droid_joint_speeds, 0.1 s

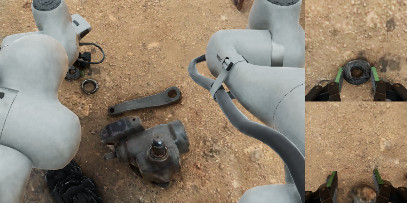R joints 8 16 -3 -112 -1 129 69, 610 -209 195, 3 -2 -100, -88 -48 -1, 72. L joints -17 46 23 -98 -25 141 11, 677 302 12, 4 1 -100, 17 -99 0, 56. Camera 52 -56 1105, 46 8 -89, 17 -99 0

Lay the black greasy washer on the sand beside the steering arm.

[-0.01, 0.00, 0.00, -0.01, 0.01, 0.02, -0.02, 0.21, 0.00, 0.00, 0.00, 0.00, 0.00, 0.00, 0.00, 0.83]
